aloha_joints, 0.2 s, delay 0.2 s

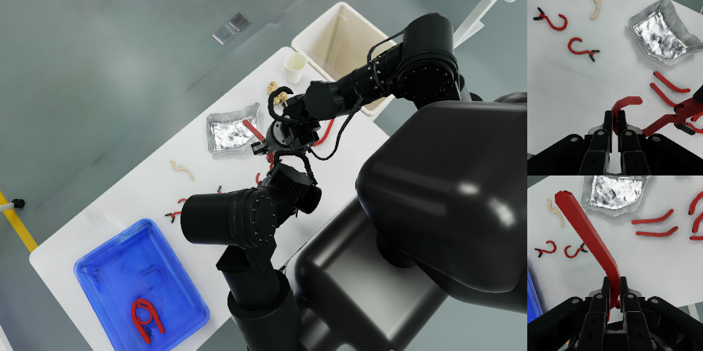R joints 140 2 -49 101 -132 -5 27, 315 -40 312, 21 9 -97, -34 -93 -16, 13. L joints -135 -3 26 -117 130 -35 -25, 261 36 291, 39 0 -92, 35 -92 15, 8. Camera 112 169 1121, 19 -18 -96, -67 -74 0
[-2.365, -0.060, 0.448, -2.042, 2.269, -0.617, -0.436, 0.09, 2.442, 0.036, -0.848, 1.756, -2.303, -0.080, 0.468, 0.15]

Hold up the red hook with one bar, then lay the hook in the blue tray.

[-2.365, -0.058, 0.448, -2.043, 2.268, -0.619, -0.433, 0.00, 2.421, 0.019, -0.832, 1.763, -2.307, -0.078, 0.463, 0.00]
